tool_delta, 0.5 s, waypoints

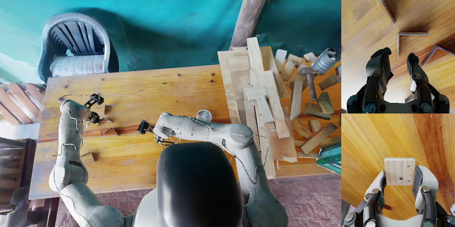R -74 1119 321, -16 98 6, 39 0 92, 49. L -438 1122 428, 10 98 19, 89 0 -46, 27. Camera 1180, -1 92 38, 100 2 0

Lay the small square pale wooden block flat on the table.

R496499524500500500457 L494497521499499504499
